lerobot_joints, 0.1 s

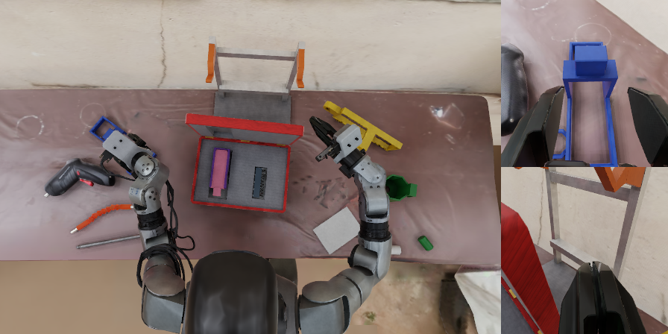R joints -35 -47 -6 -3 42 26 38, 382 -149 229, 74 67 -11, 67 -74 2, 0. L joints -37 23 17 -8 -50 48 69, 339 331 113, 51 69 -51, 80 -59 1, 49. Camera 158 2 860, 17 -1 -98, 4 -100 2
{"right_j1.pos": -35.5, "right_j2.pos": -46.9, "right_j3.pos": -5.5, "right_j4.pos": -3.2, "right_j5.pos": 42.4, "right_j6.pos": 26.0, "right_j7.pos": 38.5, "right_grip.pos": 0, "left_j1.pos": -36.6, "left_j2.pos": 23.3, "left_j3.pos": 17.1, "left_j4.pos": -7.7, "left_j5.pos": -49.6, "left_j6.pos": 47.5, "left_j7.pos": 69.4, "left_grip.pos": 60}

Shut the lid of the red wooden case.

{"right_j1.pos": -35.5, "right_j2.pos": -46.9, "right_j3.pos": -5.5, "right_j4.pos": -3.2, "right_j5.pos": 42.4, "right_j6.pos": 26.0, "right_j7.pos": 38.5, "right_grip.pos": 0, "left_j1.pos": -38.6, "left_j2.pos": 24.0, "left_j3.pos": 16.6, "left_j4.pos": -3.9, "left_j5.pos": -47.6, "left_j6.pos": 45.7, "left_j7.pos": 68.6, "left_grip.pos": 61}
